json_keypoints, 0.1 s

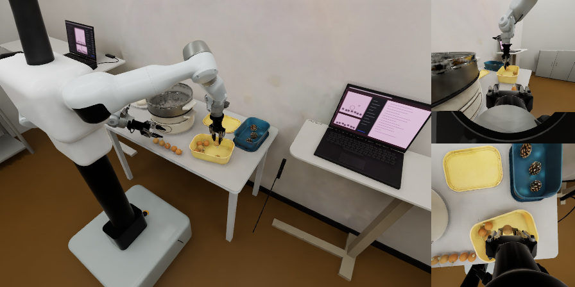R 515 -321 75, 0 0 -100, -5 -100 0, 36. L 366 -49 116, 46 -84 -30, -88 -48 -1, 61. Camera -252 -836 913, 61 42 -68, 57 -82 0
{"right": {"points": [515.3, -320.3, 194.7, 516.5, -292.8, 74.6, 514.0, -348.4, 74.7]}, "left": {"points": [311.0, 50.9, 152.6, 330.0, -68.8, 115.9, 401.4, -30.0, 116.3]}}

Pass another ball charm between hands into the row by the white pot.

{"right": {"points": [514.1, -315.2, 222.4, 515.2, -293.2, 102.4, 513.6, -337.3, 102.4]}, "left": {"points": [308.2, 38.9, 157.2, 327.3, -81.0, 120.3, 399.5, -41.1, 120.6]}}
